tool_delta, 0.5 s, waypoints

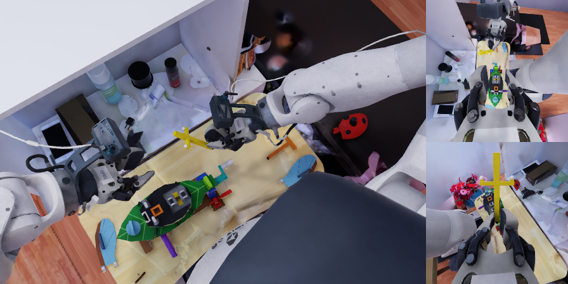R -7 801 247, -83 48 -28, -15 28 95, 9. L -130 660 156, 73 55 41, 55 -12 -82, 34. Camera 1150, 0 95 30, 100 0 0

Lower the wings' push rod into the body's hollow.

R539464507527498469491 L500500500500500500501
